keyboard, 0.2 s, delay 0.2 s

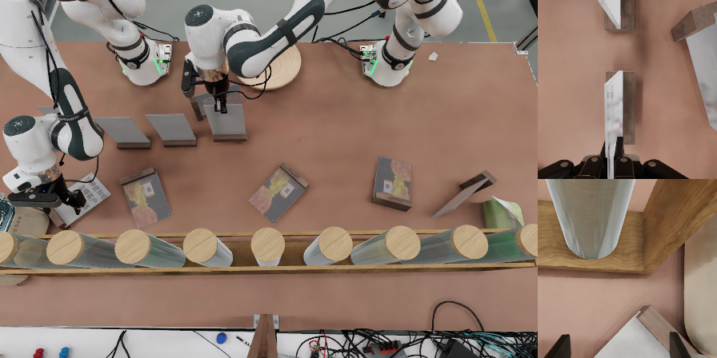R -683 948 235, -17 89 -43, -98 -21 -3, 86. L -155 848 572, 1 100 -6, -2 6 100, 7. Camera 1046, 0 94 35, 100 0 0

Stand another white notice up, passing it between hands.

L> x7
